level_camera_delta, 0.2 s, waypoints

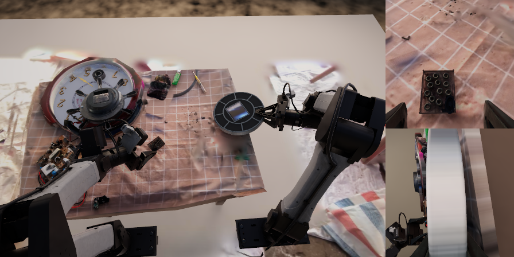R 238 651 409, -90 28 34, 26 96 -10, 22. L -173 649 278, 61 60 52, 67 -3 -74, 67. Camera 702, -2 88 47, 100 2 0

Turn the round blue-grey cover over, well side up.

R484462489510495478478 L497510503506500494499
